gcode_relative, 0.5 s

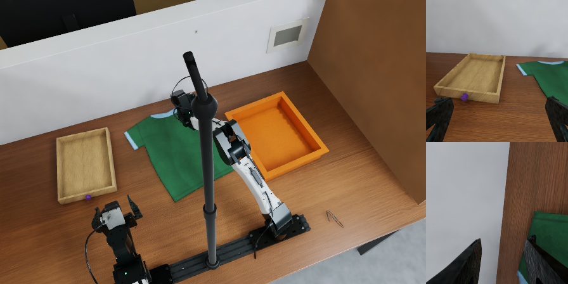R 672 -157 58, 79 -41 -45, -53 -9 -84, 35. L 242 257 165, 99 4 -11, 5 -100 4, 101. Camera -263 95 1187, 51 -19 -84, -35 -94 0

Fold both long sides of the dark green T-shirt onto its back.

T1 G91 G1 X-25.1 Y-1.3 Z21.3 A-4.4 B7.6 C10.6 S35.1
